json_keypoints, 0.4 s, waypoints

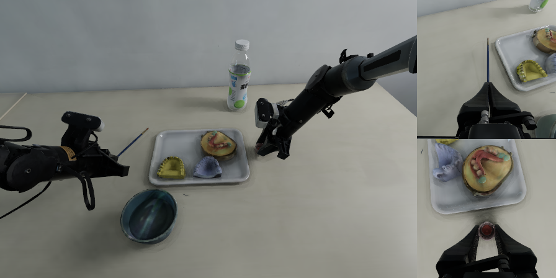R 394 -168 25, 6 45 -89, 99 -13 0, 30. L 317 209 79, 64 -18 -75, -31 -95 -4, 3. Camera -7 -18 464, 71 0 -71, -2 -100 -2
{"right": {"points": [386.1, -221.7, 131.9, 368.8, -164.3, 25.0, 418.8, -171.0, 25.2]}, "left": {"points": [240.4, 230.0, 168.2, 314.0, 197.8, 78.3, 321.0, 219.5, 79.2]}}

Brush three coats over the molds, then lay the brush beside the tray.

{"right": {"points": [384.9, -219.8, 123.5, 370.5, -162.6, 16.8, 413.0, -168.4, 16.6]}, "left": {"points": [260.4, 244.1, 102.9, 348.7, 214.4, 26.5, 353.1, 234.0, 26.6]}}
